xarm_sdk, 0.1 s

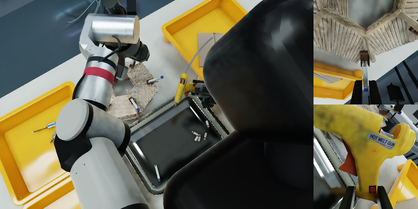R 302 -156 85, 74 40 -54, 66 -60 46, 29. L 497 -38 160, 17 -28 -94, 86 51 0, 6. Camera 89 156 891, 28 -19 -94, -57 -82 0
right.set_servo_cartesian([302.1, -155.8, 85.4, 139.7, -45.0, 78.7])
right.set_gripper_position(390)
left.set_servo_cartesian([497.0, -37.5, 159.8, 179.8, 19.3, 120.6])
left.set_gripper_position(84)

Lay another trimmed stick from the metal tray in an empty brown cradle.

right.set_gripper_position(0)
left.set_servo_cartesian([497.0, -36.7, 153.0, 179.7, 19.1, 120.4])
left.set_gripper_position(0)
